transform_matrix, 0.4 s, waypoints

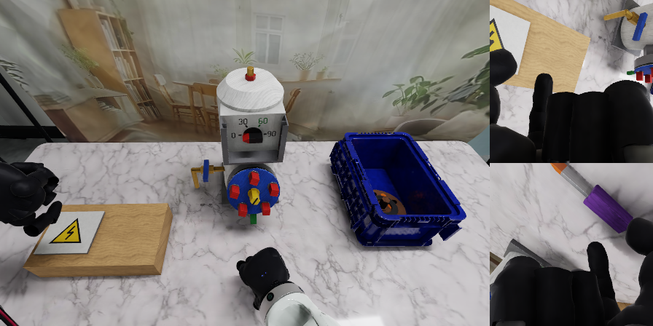R 342 -40 38, -2 13 -99, -99 -14 0, 29, tips -17 -138 198, -6 -169 191, -30 -138 95, -13 -136 83, 2 -128 80. L 429 366 238, 50 26 -83, -23 -88 -41, 29, tips -34 148 186, -23 175 182, -29 139 86, -18 136 76, 1 130 70. Camera 166 -11 624, 68 0 -73, 0 -100 0
right matrix: 0.139 -0.990 -0.018 0.342 -0.981 -0.140 0.133 -0.040 -0.134 -0.001 -0.991 0.038; gripper: 0.029; thumb: -0.017 -0.138 0.198; index: -0.006 -0.169 0.191; middle: -0.030 -0.138 0.095; ring: -0.013 -0.136 0.083; little: 0.002 -0.128 0.080
left matrix: 0.834 -0.230 0.502 0.429 -0.397 -0.881 0.257 0.366 0.384 -0.414 -0.826 0.238; gripper: 0.029; thumb: -0.034 0.148 0.186; index: -0.023 0.175 0.182; middle: -0.029 0.139 0.086; ring: -0.018 0.136 0.076; little: 0.001 0.130 0.070

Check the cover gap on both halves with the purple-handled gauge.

right matrix: 0.141 -0.990 -0.024 0.340 -0.981 -0.142 0.131 -0.041 -0.133 0.005 -0.991 0.035; gripper: 0.033; thumb: -0.016 -0.138 0.197
left matrix: 0.829 -0.228 0.510 0.428 -0.379 -0.900 0.214 0.371 0.411 -0.371 -0.833 0.241; gripper: 0.032
